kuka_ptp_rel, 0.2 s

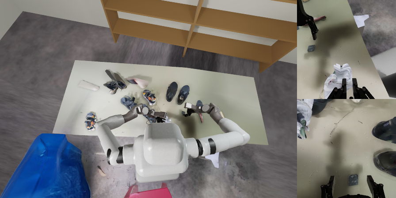R joints 17 69 -58 -81 25 -4 39, 335 -310 105, 20 53 -82, 94 -35 1, 69. L joints -46 28 89 -89 -21 12 -43, 251 -97 169, -27 -69 -67, -93 37 0, 12. Camera -2 49 1435, 35 -2 -94, -9 -100 -2

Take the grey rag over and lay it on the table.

R: PTP_REL {A1 -4.46, A2 2.23, A3 0.48, A4 -0.07, A5 5.42, A6 -10.02, A7 -1.55}
R: GRIP(69.8)
L: PTP_REL {A1 0.15, A2 0.17, A3 -0.12, A4 -0.08, A5 -0.19, A6 0.04, A7 0.11}
L: GRIP(0.0)
